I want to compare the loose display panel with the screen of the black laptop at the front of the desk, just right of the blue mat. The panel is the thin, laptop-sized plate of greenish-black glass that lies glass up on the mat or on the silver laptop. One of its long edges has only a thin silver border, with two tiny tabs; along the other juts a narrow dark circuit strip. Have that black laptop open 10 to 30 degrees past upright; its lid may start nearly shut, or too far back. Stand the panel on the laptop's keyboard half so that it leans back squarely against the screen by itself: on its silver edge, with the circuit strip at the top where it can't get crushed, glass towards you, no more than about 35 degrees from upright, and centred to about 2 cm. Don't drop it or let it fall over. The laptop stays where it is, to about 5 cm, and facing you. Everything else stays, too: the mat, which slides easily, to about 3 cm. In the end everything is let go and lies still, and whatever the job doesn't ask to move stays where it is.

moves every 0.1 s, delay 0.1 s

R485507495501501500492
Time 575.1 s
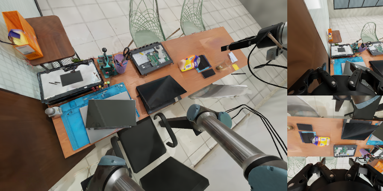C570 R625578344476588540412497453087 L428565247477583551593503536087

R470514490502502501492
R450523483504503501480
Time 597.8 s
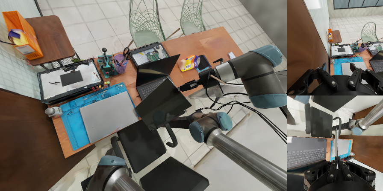C570 R564603290442580483433442453006 L428565247477583551593503536087

R542482538509468493494
R542483539509468493494
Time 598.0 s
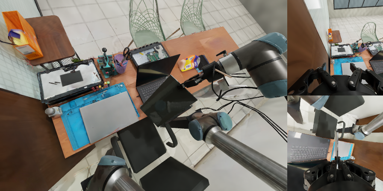C570 R568602293446582480437445445006 L428565247477583551593503536087

R541484541510468494494
R541485543510468495494
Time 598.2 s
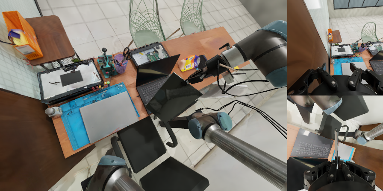C570 R573600298451584476444449435006 L428565247477583551593503536087

R540486545511468496494
R540487546511468497494
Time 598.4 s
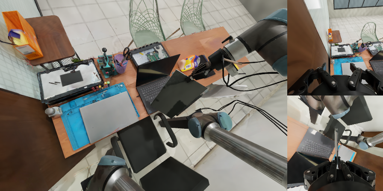C570 R579598304458587473454454424006 L428565247477583551593503536087

R539488546511468497494
R539488547511469497494
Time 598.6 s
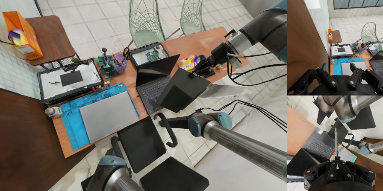C570 R583597308462588472461457418006 L428565247477583551593503536087

R538489548512469498494
R537489550512469498494
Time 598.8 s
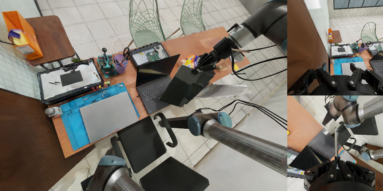C570 R588595313467590471472462412006 L428565247477583551593503536087

R536490553512468499494
R535491555512468500494
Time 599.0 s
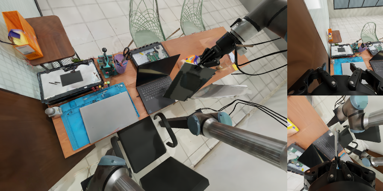C570 R592594319471591472484466407006 L428565247477583551593503536087

R533493558512468501494
R532495559511468501494
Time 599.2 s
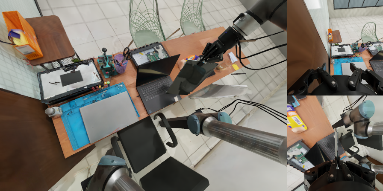C570 R597593327476593473500472404006 L428565247477583551593503536087

R530503561511469502494
R528511563511470502494
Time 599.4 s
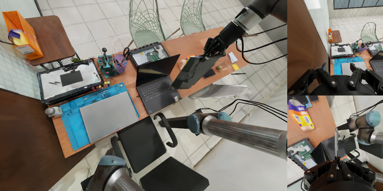C570 R600592332478594474509476403006 L428565247477583551593503536087

R524516557510474502494
R520518550508477502494
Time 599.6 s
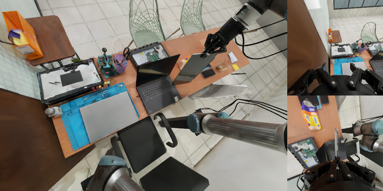C570 R604594341481595476525481405006 L428565247477583551593503536087

R514514536506484502494
R509509523504490501494
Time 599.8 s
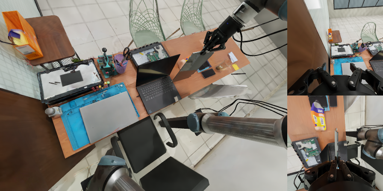C570 R606596345482596477531484406006 L428565247477583551593503536087

R505505514502495501494
R503502508
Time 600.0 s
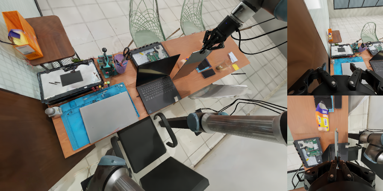C570 R607597348482596478536485408006 L428565247477583551593503536087

R501500505
R501500503
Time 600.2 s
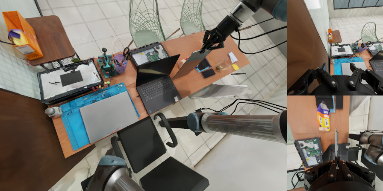C570 R608597349482596478537486408006 L428565247477583551593503536087

R500499502
hold
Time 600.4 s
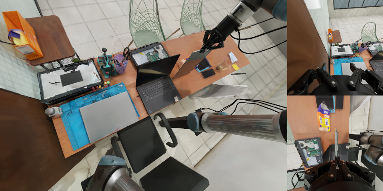C570 R608597350482596478538486408006 L428565247477583551593503536087

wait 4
R500501499
R501502499500499499494
R501503500
R501504500
R501505500501499498494
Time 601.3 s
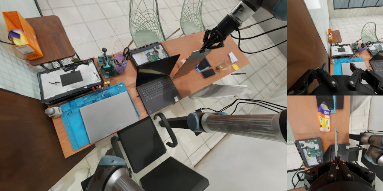C570 R608597350483596478538486408006 L428565247477583551593503536087

R501505500
R501506500
